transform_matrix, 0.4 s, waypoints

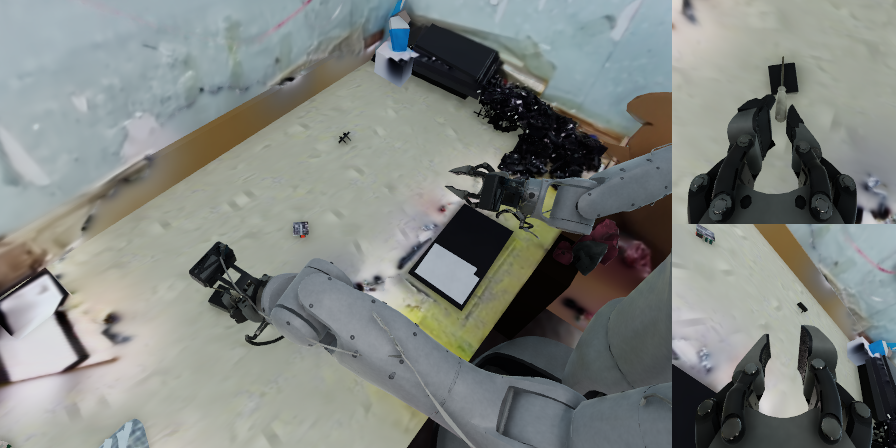R 411 -117 126, 95 29 -13, 31 -68 66, 29. L 558 367 97, 70 13 -71, 18 -98 0, 10. Camera 221 476 754, 39 -43 -81, -75 -66 0
right matrix: -0.104 0.307 0.946 0.411 0.670 -0.681 0.294 -0.117 0.735 0.665 -0.135 0.126; gripper: 0.029
left matrix: 0.695 0.180 0.696 0.558 0.125 -0.984 0.130 0.367 0.708 -0.003 -0.706 0.097; gripper: 0.010

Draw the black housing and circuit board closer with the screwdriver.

right matrix: -0.105 0.307 0.946 0.411 0.670 -0.681 0.295 -0.117 0.734 0.665 -0.134 0.126; gripper: 0.030
left matrix: 0.714 0.089 0.694 0.547 0.063 -0.996 0.062 0.309 0.697 0.000 -0.717 0.102; gripper: 0.000
